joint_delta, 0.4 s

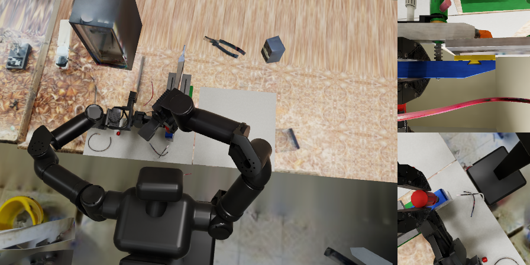R joints 33 -159 -66 -109 -51 12 74, 336 22 226, -1 4 -100, 53 85 3, 29. L joints 106 114 93 -104 153 45 -18, 381 27 146, 4 -100 -2, 0 -2 100, 26. Camera -20 -146 1445, 28 3 -96, 13 -99 0

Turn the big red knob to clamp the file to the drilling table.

R441445499493299792407471 L500500500500500500500474
